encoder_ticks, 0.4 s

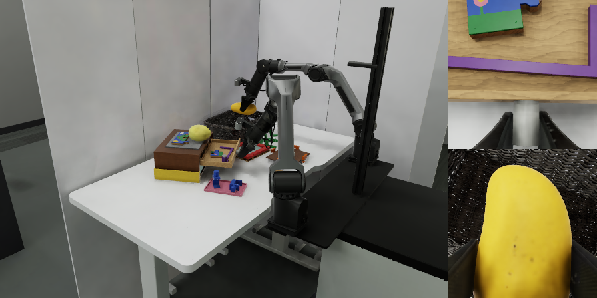R joints 6 129 -120 7 62 -19, 547 -238 151, 38 16 -91, 39 -92 1, 60. L joints -52 117 -76 40 57 -102, 334 62 75, 47 27 -84, 49 -87 0, 16. Camera -441 1112 636, 59 -71 -38, -77 -64 1
2116,3518,677,2127,2752,1835,60,1455,3374,1183,2504,2700,886,16

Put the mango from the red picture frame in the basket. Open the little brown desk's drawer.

2069,3579,632,2133,2729,1833,49,1455,3374,1183,2504,2700,886,8
